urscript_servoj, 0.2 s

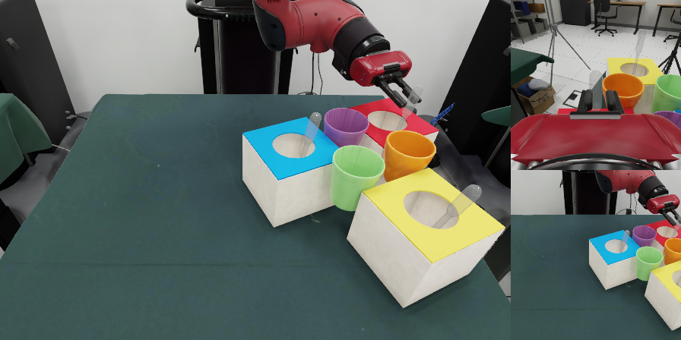R joints -1 -14 2 116 -22 -86 95, 569 253 174, 90 38 -23, 39 -92 0, 17. Camera 1070 -35 458, -75 5 -66, 4 100 2
servoj([-0.0119, -0.2396, 0.0337, 2.0187, -0.3797, -1.5019, 1.6546])
rq_move(153)

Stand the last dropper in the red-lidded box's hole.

servoj([-0.0118, -0.2397, 0.0341, 2.0194, -0.3780, -1.5024, 1.6545])
rq_move(84)
